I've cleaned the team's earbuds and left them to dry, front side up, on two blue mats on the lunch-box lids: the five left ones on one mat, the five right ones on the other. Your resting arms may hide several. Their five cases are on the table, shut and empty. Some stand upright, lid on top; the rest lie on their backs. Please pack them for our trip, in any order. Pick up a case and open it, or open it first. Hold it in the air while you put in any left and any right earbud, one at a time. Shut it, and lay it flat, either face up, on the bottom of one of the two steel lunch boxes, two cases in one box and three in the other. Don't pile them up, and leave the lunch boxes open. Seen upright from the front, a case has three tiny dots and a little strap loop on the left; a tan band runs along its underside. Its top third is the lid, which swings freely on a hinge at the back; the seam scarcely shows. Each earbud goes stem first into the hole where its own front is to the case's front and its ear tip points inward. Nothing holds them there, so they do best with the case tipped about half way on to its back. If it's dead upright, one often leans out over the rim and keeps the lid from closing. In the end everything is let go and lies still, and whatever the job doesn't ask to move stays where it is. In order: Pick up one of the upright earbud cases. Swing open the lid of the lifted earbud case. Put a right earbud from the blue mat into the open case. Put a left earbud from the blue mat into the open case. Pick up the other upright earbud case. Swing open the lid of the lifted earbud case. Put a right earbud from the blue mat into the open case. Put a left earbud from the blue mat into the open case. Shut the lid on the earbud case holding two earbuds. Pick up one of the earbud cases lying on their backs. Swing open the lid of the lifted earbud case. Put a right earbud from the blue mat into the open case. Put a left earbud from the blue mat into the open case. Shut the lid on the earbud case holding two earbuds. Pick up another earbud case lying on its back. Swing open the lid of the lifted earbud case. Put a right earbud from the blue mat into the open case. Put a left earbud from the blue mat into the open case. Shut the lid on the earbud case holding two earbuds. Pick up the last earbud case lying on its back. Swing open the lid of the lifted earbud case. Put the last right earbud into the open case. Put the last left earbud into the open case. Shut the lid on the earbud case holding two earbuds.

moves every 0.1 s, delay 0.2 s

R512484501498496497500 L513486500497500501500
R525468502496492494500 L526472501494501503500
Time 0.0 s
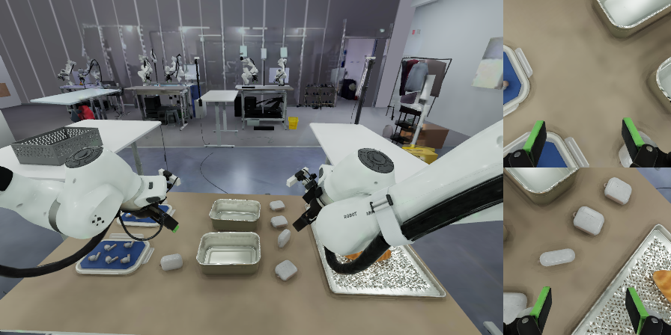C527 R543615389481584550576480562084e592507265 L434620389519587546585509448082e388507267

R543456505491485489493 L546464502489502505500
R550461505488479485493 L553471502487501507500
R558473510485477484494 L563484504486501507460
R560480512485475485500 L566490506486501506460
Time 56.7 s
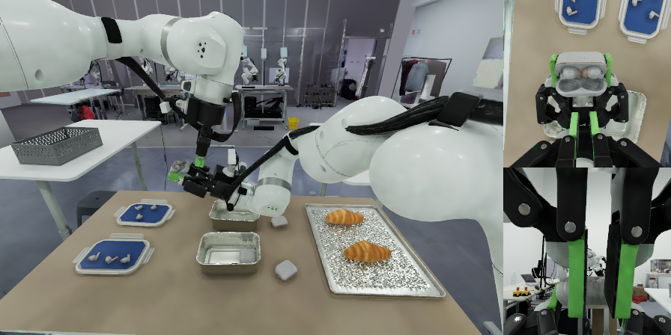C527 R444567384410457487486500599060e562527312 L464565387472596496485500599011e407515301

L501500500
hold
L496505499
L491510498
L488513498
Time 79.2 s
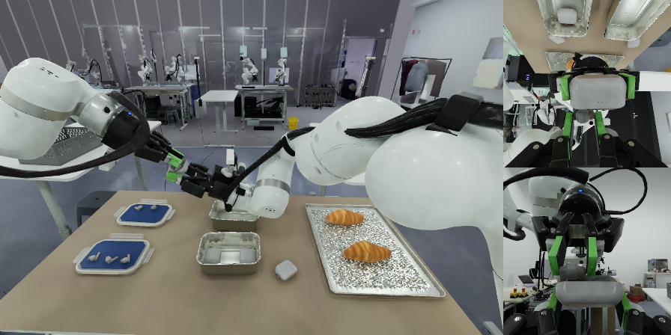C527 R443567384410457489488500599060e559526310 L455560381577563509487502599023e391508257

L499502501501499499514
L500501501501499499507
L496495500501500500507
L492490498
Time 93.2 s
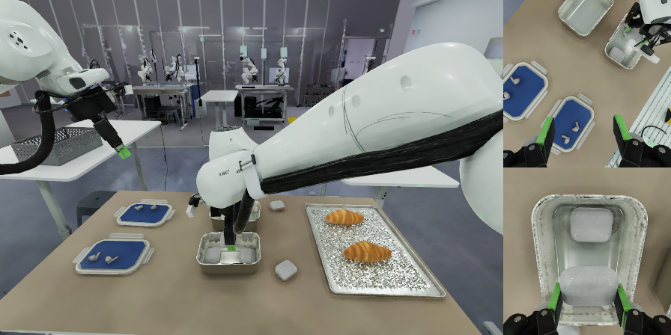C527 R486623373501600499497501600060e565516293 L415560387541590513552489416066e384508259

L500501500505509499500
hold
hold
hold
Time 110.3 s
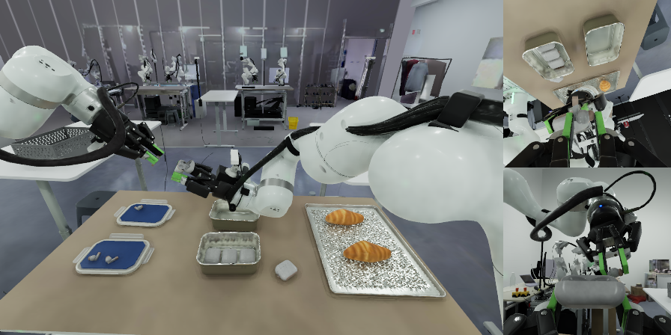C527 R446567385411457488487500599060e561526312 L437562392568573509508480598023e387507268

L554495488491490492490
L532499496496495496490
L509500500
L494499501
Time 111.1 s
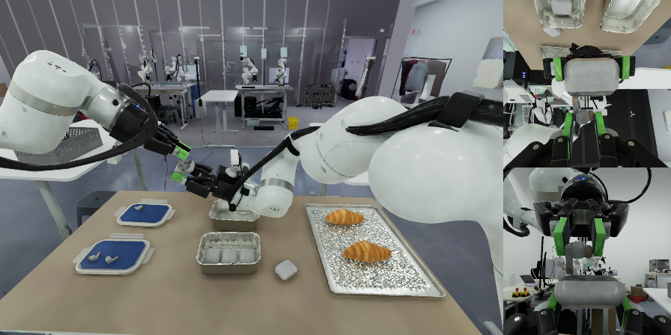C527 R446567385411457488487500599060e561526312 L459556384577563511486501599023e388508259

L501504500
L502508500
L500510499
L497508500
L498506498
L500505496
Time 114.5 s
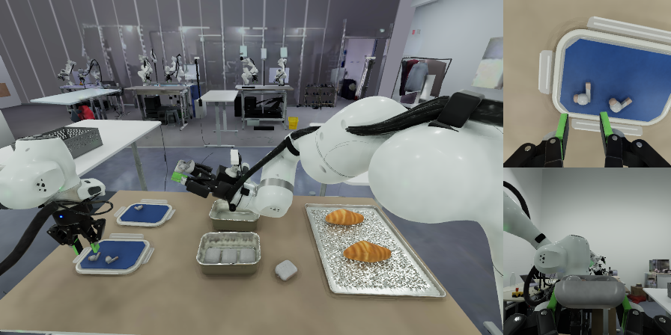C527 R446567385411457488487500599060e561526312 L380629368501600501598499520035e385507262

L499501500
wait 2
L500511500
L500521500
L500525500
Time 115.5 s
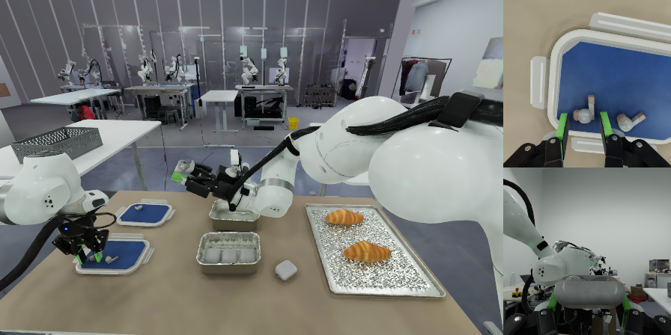C527 R446567385411457488487500599060e561526312 L379638368500600502598500519035e386507269

L500500500499500499464
L500499500499500500467
L500497500500499500475
L503475501500496498477
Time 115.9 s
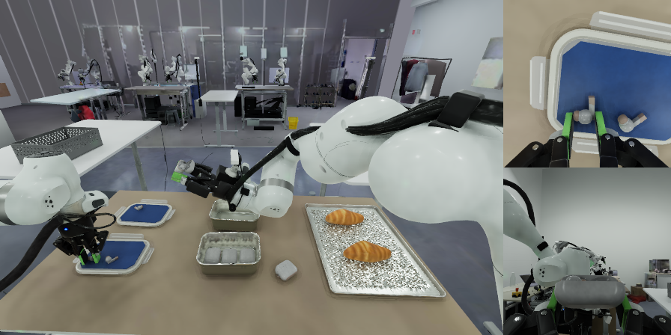C527 R446567385411457488487500599060e561526312 L379639368501600501598499519024e386507269

L506453501500492495476
L514436502499485490477
L520438503499479486490
L528442508497476484490
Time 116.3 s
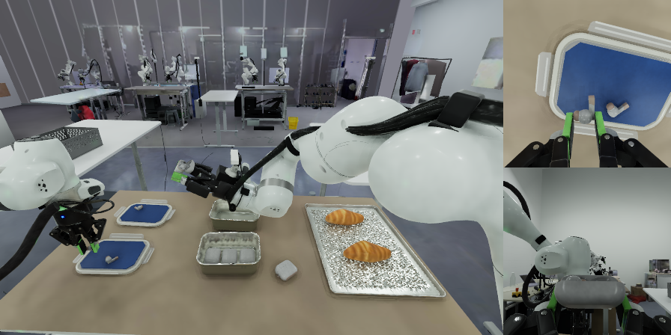C527 R446567385411457488487500599060e561526312 L381626369505600502596494529023e385507262

L532443510496475483490
L538444511494475483490
L540447511494476483490
L544450511492476483490
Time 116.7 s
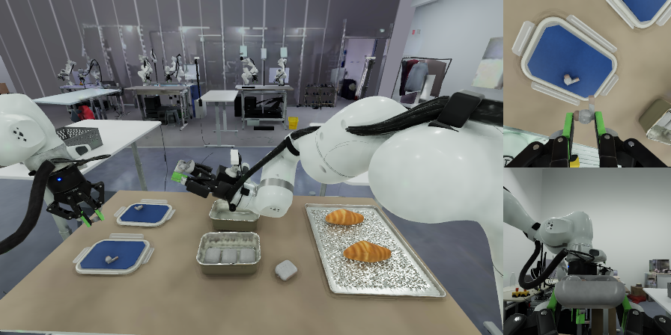C527 R446567385411457488487500599060e561526312 L393601373527596505575476561023e385508254

L545450512491476483490
L548453513489478482490
L550455514487479482490
L552460515486479482490
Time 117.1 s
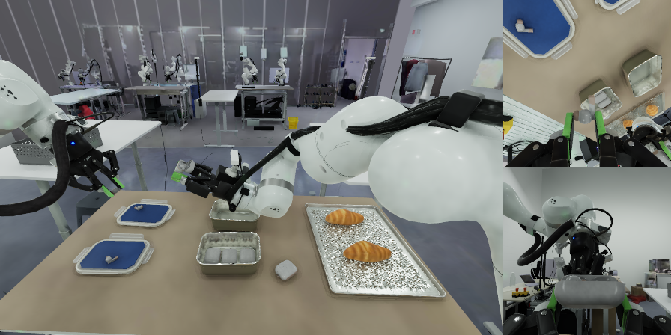C527 R446567385411457488487500599060e561526312 L411580378548587508540470586023e385508254

L554461515486480482490
L558467514485481482490
L559472515484483483490
L561483515487488487490
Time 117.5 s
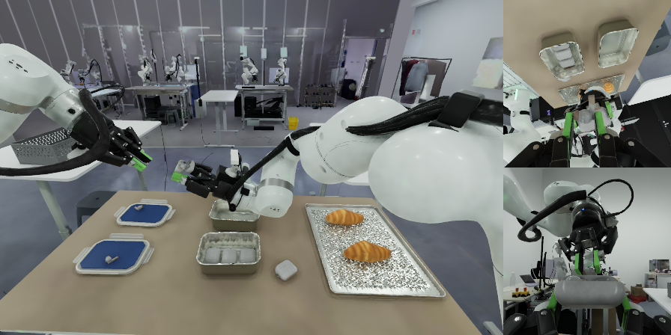C527 R446567385411457488487500599060e561526312 L434562383567573510504483598023e386508258

L559490514491491490490
L539497509496495495490
L519500504
L503499501
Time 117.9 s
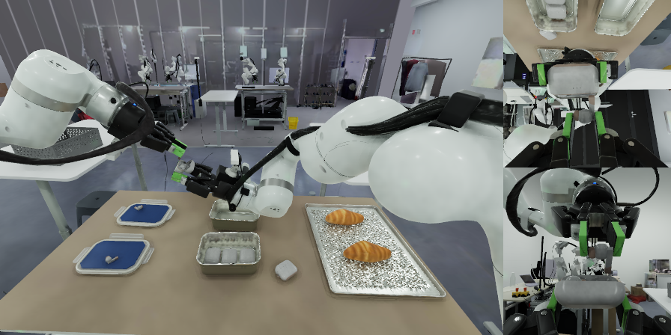C527 R446567385411457488487500599060e561526312 L458556389577562510486501599023e388507264

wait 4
L498503500
L496507499500500499490
L494508499
L494507499
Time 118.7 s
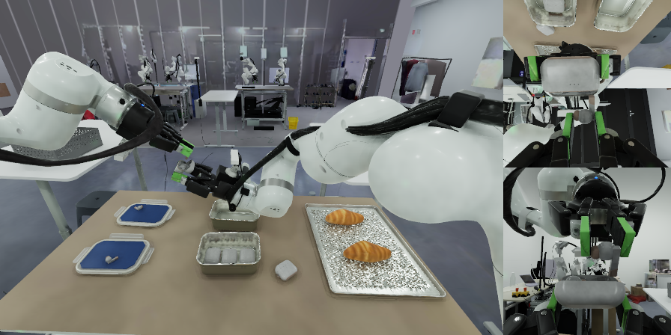C527 R446567385411457488487500599060e561526312 L460557390578562511485501599023e389507265

L497505501
L499506503
L498506503
L496506501
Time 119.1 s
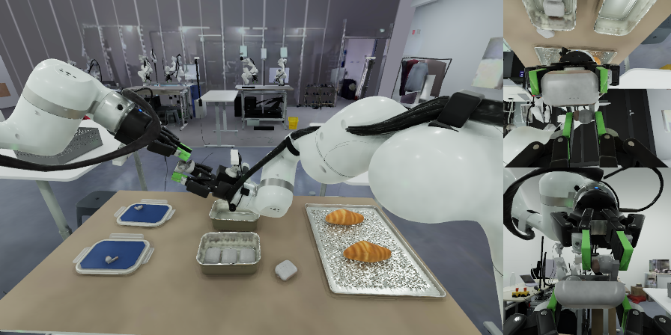C527 R446567385411457488487500599060e561526312 L458560390578561511485501599023e388507265

L495504500
L496502500
L497501500500500500514
L497501500500500500507
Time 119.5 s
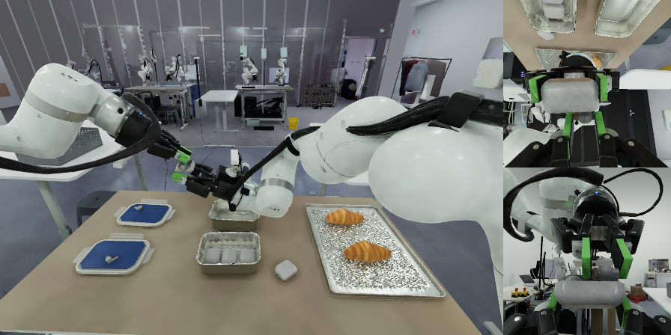C527 R446567385410457489487500599060e561526312 L458561390578561510486502599023e388507265

L499499500500500500507
L502497499
R500501502 L504498494500500500533
L503500490500500500533
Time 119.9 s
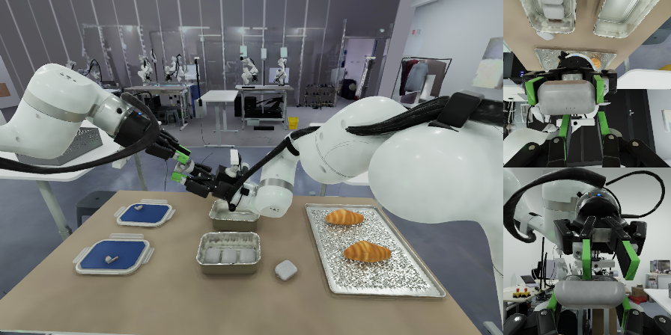C527 R446567384411457488487500599060e561526312 L457561390578561511486501599030e388507265

L501504490500499500530
L500506492500499500522
L500507496500500500513
L499506498500500500505
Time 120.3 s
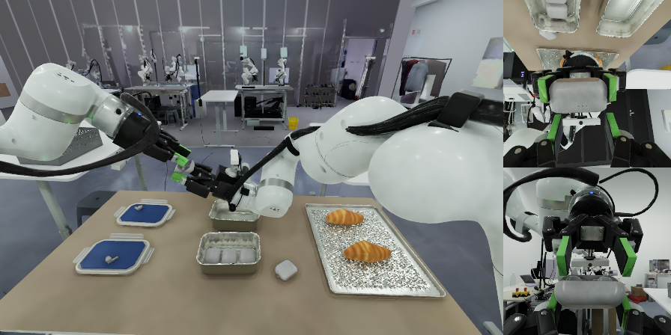C527 R446567385411457488487500599060e561526312 L458562387578561511485501599053e388507263

L499503499500500500488
L500502499500500499489
L500500499500500499491
hold
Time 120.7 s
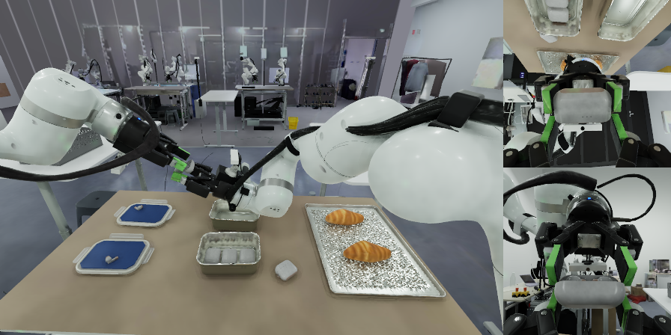C527 R446567385411457488487500599060e561526312 L458564386578562511485501599055e388507262

L504492500500500500507
L508484501500501500507
L511484501499501509505
L510492501497500519500
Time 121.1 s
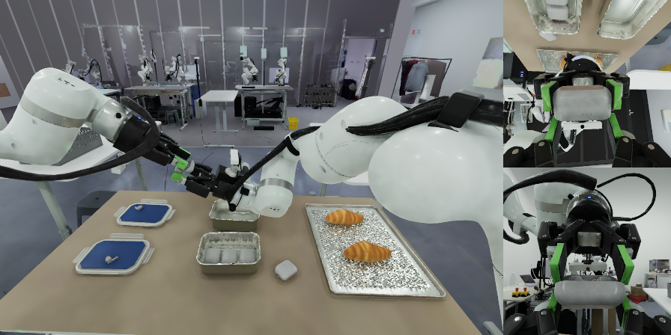C527 R446567385411457488487500599060e561526312 L459562387579561511485501599055e388507262

L511500502496499531460
L509506502495500537460
L508508503494500540460
L507507505494499539463
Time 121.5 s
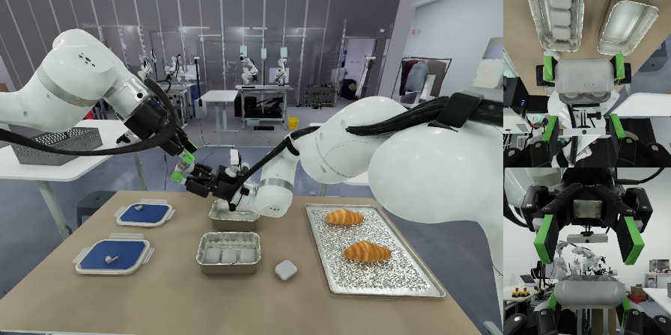C527 R446567385411457488487500599060e561526312 L463560386555583508485500599053e392507267

L507507505495499540472
L508505503495499540480
L507503504496499532489
L505501504497499524500
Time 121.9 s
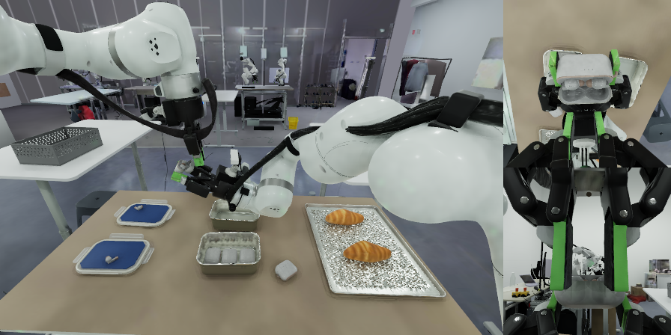C527 R446567385411457488487500599060e561526312 L466565387501600501486499599018e400510286

L499499503498499511500
L499496500500500504500
L497496500
L497499499
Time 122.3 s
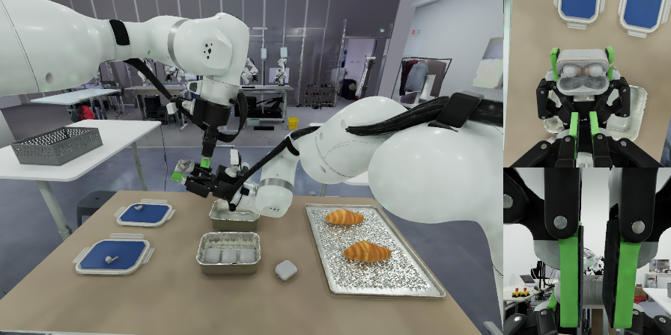C527 R446567385411457488487500599060e561526312 L468566388473596497486499599011e409517303

hold
hold
hold
hold
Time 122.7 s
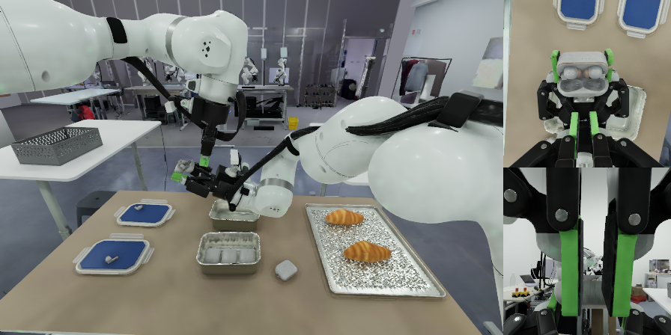C527 R446567385411457488487500599060e561526312 L467565388473596497486499599011e408516302

hold
L495504499
L491509498
L488513498
L490513498
L493503498
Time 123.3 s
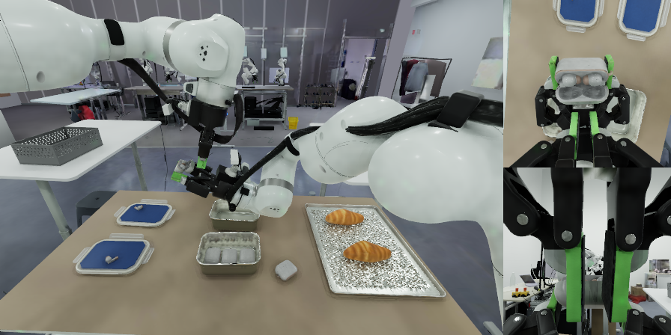C527 R446567385411457488487500599060e561526312 L465567388472596497486499599011e407515300

L494495498
L494487499
L492486498
L493488499
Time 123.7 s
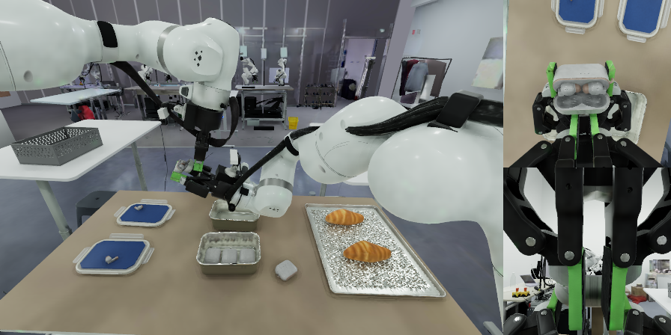C527 R445567385411457488487500599060e561526312 L463568387473596498486498599011e405514298

L491489498
L490493498
L489496498
L496495498
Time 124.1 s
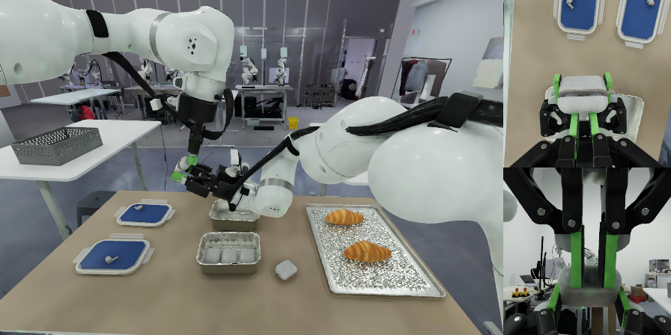C527 R446567385411457488487500599060e561526312 L460564387473596498486498599011e405513297

L501491499
R507503501501500494490 L497485499498502499500
R515506503501499487490 L490482500498504499500
R529512509500499473490 L480484501496515498500
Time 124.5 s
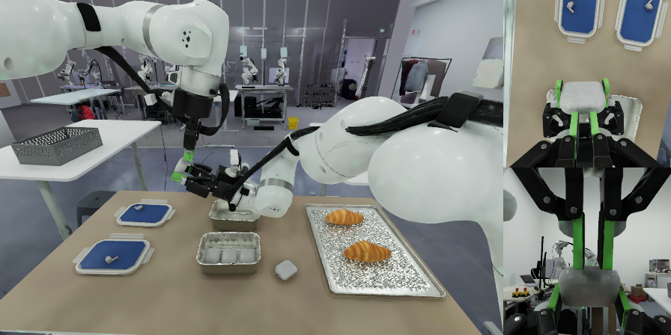C527 R446568385410458488487500599060e562526311 L457560386473596498486499599011e404513296

R537517513500499464490 L476488499493526496500
R537524520501500459490 L472493498491536495540
R531527522501500460490 L472496500491542494540
R523534528501500460490 L472500500492544494540
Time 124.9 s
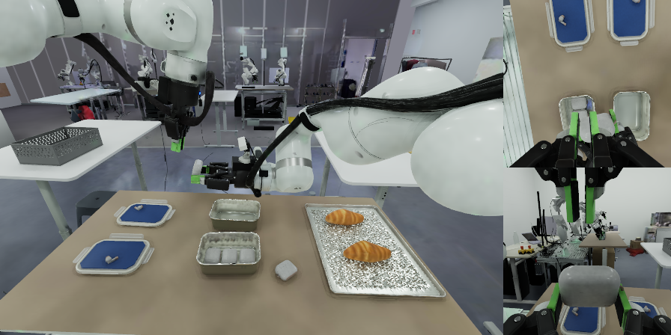C527 R456573389401490487487504599060e569519304 L451554387475597497508505600011e402512294

R521533530501501461490 L471502499492544494540
R520534532501502461490 L471504500493545494535
R518536532501502460490 L471506500493545494527
R515537531502503460490 L473507499495543495519
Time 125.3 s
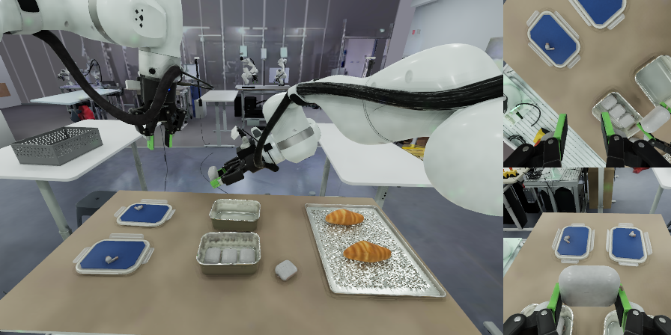C527 R470587401415552489492508599060e569518303 L438553387483598499572513568042e397509285

R507521520501502476490 L483505499497527496511
R507522518501502477490 L483505499497527496500
R515531522502503469490 L480508500496540496500
R512542527504504459490 L471511501497544494500
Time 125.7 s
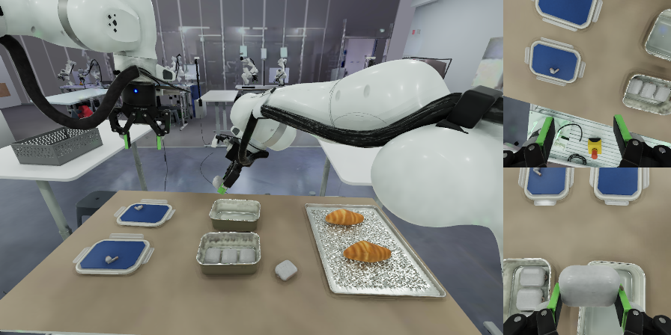C527 R475600411447585493499508600060e559526309 L428555387489599500597511521066e394508278

R500545519504503467490 L473511499498544494500
R505542518503503475490 L475511498498545495500
R508526512501502487490 L476513499499545495500
R503514506501501494490 L475513500499544495500
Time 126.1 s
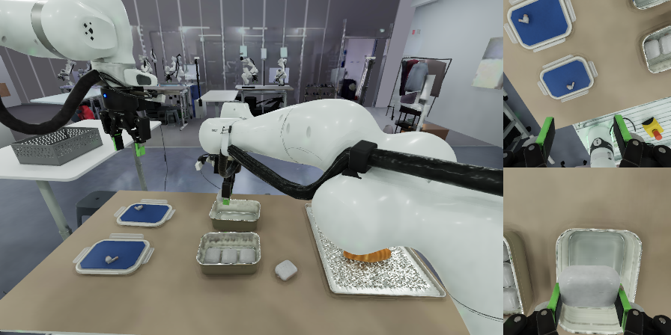C527 R479618419492600498505502600060e547540316 L417559387496600500590504457066e392507273

L485507499500524497500
L497502499500505499500
L506500500
L502500500
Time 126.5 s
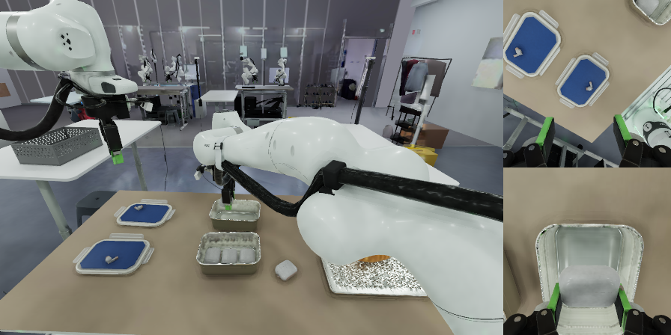C527 R480623421501600499507501600060e543547319 L409563387501600500561500421066e389507270

hold
hold
hold
hold
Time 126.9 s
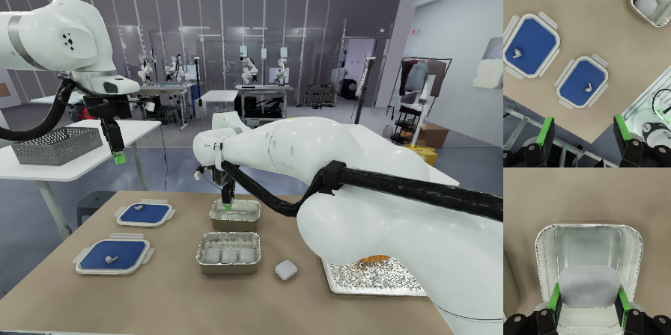C527 R480623421501600500507500600060e543547319 L410563387501600500561500421066e389507270

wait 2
R501512500
R502525500
R502536501
R501536502500499501490
R500524501
R499514500
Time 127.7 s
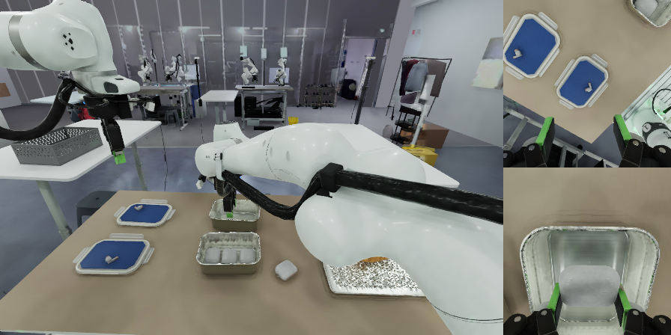C527 R481634421502600500507500600060e542548319 L410563387501600500561500421066e389507270

R498504500500500501514
R498502500500500501506
R500492501500500500506
R500483500
